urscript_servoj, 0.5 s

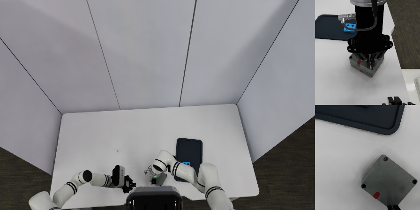R joints 57 124 -133 -50 49 64 142, 270 19 65, -1 16 -99, -99 -11 -1, 6. L joints -21 -90 138 70 -101 -42 93, 232 118 83, 3 -62 -79, -100 -4 0, 6. Camera -9 -13 1401, 49 -1 -87, -3 -100 0
servoj([1.0023, 2.1593, -2.3154, -0.8759, 0.8611, 1.1140, 2.4775]) # right
rq_move(231) # right
servoj([-0.3724, -1.5633, 2.4008, 1.2142, -1.7695, -0.7372, 1.6259]) # left
rq_move(231) # left

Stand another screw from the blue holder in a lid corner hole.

servoj([1.0023, 2.1618, -2.3166, -0.8787, 0.8604, 1.1137, 2.4793]) # right
rq_move(255) # right
rq_move(255) # left
